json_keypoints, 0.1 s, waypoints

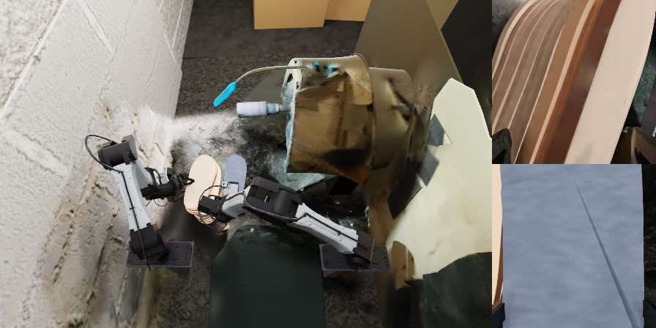R 248 103 185, 57 -5 -82, -8 -100 1, 78. L 329 307 156, 43 -68 -59, 30 -51 80, 80. Camera -163 10 1274, 48 3 -88, 2 -100 -2
{"right": {"points": [179.4, 109.7, 283.6, 251.9, 152.2, 184.8, 244.3, 54.2, 186.0]}, "left": {"points": [277.4, 388.6, 227.6, 343.7, 281.2, 196.5, 313.3, 332.3, 116.1]}}

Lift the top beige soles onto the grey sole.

{"right": {"points": [180.0, 108.3, 284.1, 250.6, 137.2, 185.0, 244.9, 67.0, 185.5]}, "left": {"points": [265.9, 383.8, 206.1, 329.9, 273.5, 185.4, 304.6, 315.7, 103.4]}}
